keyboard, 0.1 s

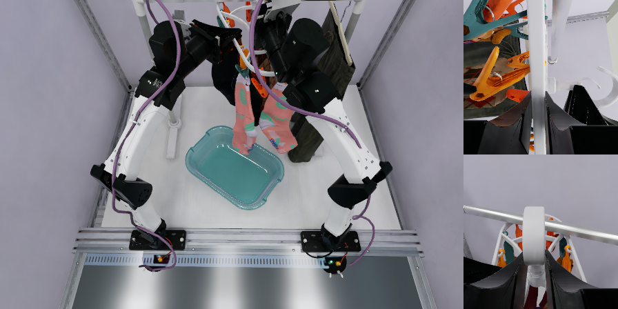R 47 363 589, -30 -28 91, 95 -3 31, 17. L -3 418 592, 63 -4 78, 8 -99 -12, 12. Camera 962, -3 87 49, 100 3 0

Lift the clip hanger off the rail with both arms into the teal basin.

R> a8 s5 q3 x17 L> a8 s7 k1 q2 x12
